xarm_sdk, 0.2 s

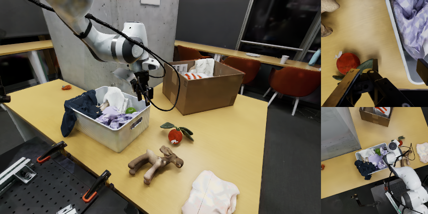R 689 -22 227, 8 -7 -99, 28 96 -5, 62. Camera 168 -435 621, 72 44 -54, 55 -83 6
arm.set_servo_cartesian([688.9, -22.2, 226.8, -177.3, 5.5, 163.8])
arm.set_gripper_position(595)

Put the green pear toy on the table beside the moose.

arm.set_servo_cartesian([701.4, 29.4, 233.3, -177.4, 9.6, 183.1])
arm.set_gripper_position(598)
